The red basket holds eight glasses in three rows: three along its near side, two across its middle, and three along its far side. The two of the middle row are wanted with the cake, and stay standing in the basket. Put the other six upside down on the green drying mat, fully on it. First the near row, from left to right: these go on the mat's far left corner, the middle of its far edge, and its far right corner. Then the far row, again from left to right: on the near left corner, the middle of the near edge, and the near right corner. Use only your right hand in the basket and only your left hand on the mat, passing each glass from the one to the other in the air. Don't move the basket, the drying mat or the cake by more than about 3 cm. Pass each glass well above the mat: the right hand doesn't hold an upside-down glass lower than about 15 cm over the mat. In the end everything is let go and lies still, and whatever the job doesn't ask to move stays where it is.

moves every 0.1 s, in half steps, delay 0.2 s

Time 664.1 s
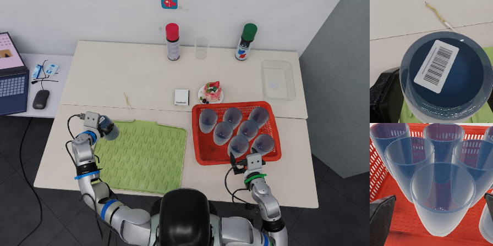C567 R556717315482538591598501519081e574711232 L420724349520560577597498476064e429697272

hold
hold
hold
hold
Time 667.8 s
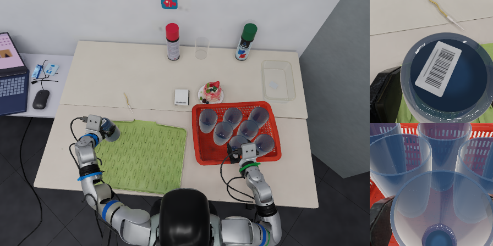C567 R554724326483538591598501518076e573715242 L420731349520559578597499476074e430700272

R500500500500500500485
L501496502
L499496503
R502476499 L498478494501500497500
R502452499 L495460485502498495500
R504416492504496507490 L494440496506494481500
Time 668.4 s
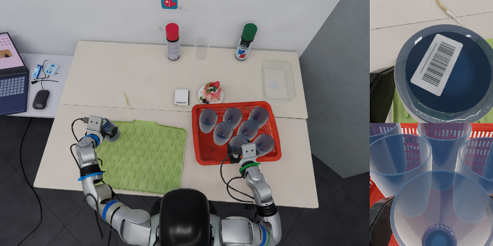C567 R555724326483539591598501518076e573714243 L420732349520560577597499476081e430700271

R506396485508494512490 L502430512510490467500
R512396485508494518490 L503440520509488463500
R513404487508494523490 L501454516505490466500
R518418490506494525490 L503466514503492472500
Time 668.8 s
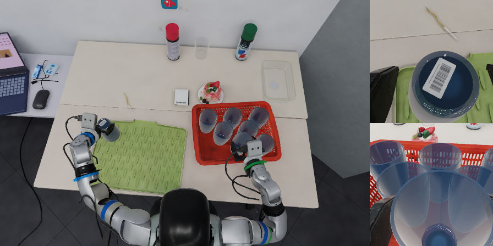C567 R556710325481535592598503520076e576710246 L419722349523555580597490480081e429697272

R525426498507494532490 L512464517504492467500
R530430509507492540490 L522464522504492463500
R528444520505492547490 L537464523504494456500
R524458526503492547490 L548470524502496455500
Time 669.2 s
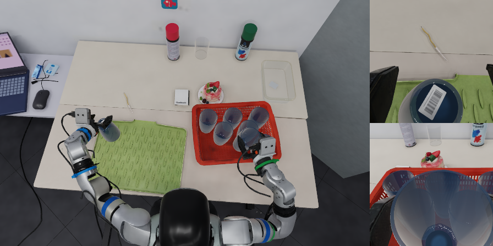C567 R559696324473527592596515523076e579705248 L420714353527548584595473484081e430693276

R510476535502494548490 L560476520500498456500
R501486540500494549490 L568476519500500456500
R483496550500494549490 L580478517502504457500
R470504555500494549490 L585476515502506457500
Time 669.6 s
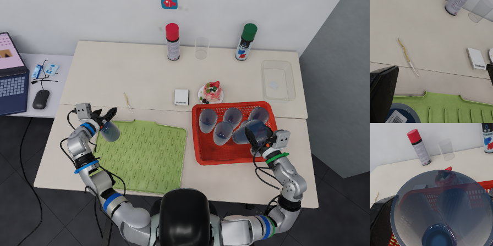C567 R562689329464516592588539527076e579704253 L428709357535539585586451487081e433691280

R455510560498496545490e454538558 L587474513503508459500
R447514560498498543490e446540559 L586478511501508460500
R462508543499500528490 L559482507500506470500
R463514540496502525490 L555484507501506472500
